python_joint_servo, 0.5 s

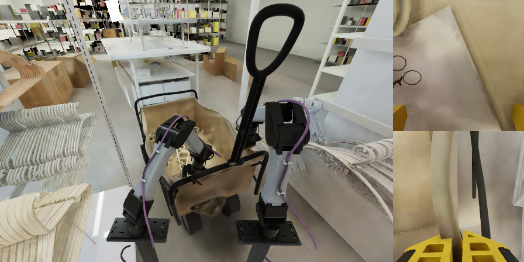R joints 2 101 71 -43 6 -16, 383 -232 411, 30 -9 -95, 27 -95 18, 3. L joints -33 138 76 -24 -16 -37, 359 48 205, 20 19 -96, 10 -98 -17, 89. Camera -321 3 975, 84 3 -55, 3 -100 -1
right.servo_j([0.041, 1.758, 1.244, -0.754, 0.105, -0.273])
right.gripper.move(0.003)
left.servo_j([-0.581, 2.408, 1.331, -0.426, -0.279, -0.648])
left.gripper.move(0.089)

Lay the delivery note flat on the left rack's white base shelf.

right.servo_j([0.038, 1.760, 1.221, -0.752, 0.094, -0.265])
right.gripper.move(0.000)
left.servo_j([-0.504, 2.353, 1.211, -0.452, -0.217, -0.638])
left.gripper.move(0.090)
